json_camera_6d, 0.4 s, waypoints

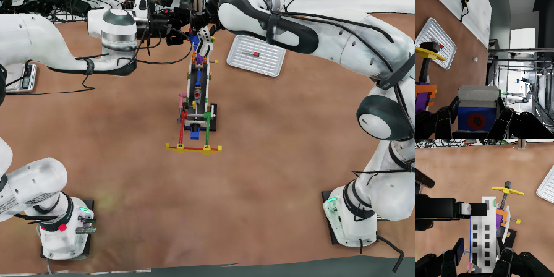R -15 -347 1038, -37 25 89, 91 -10 40, 56. L -38 -379 1093, 91 -10 40, 30 -49 -81, 62. Camera 1221, 0 -43 -90
{"right": {"position": [-0.015, -0.347, 1.038], "rotation": [-0.191, -0.962, 0.193, 0.910, -0.100, 0.403], "gripper": 0.056}, "left": {"position": [-0.038, -0.379, 1.093], "rotation": [-0.281, -0.863, 0.420, 0.304, -0.495, -0.814], "gripper": 0.062}}

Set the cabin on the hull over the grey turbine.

{"right": {"position": [0.022, -0.322, 1.003], "rotation": [-0.375, -0.906, 0.198, 0.785, -0.196, 0.588], "gripper": 0.057}, "left": {"position": [-0.039, -0.380, 1.093], "rotation": [-0.284, -0.863, 0.418, 0.307, -0.494, -0.813], "gripper": 0.022}}
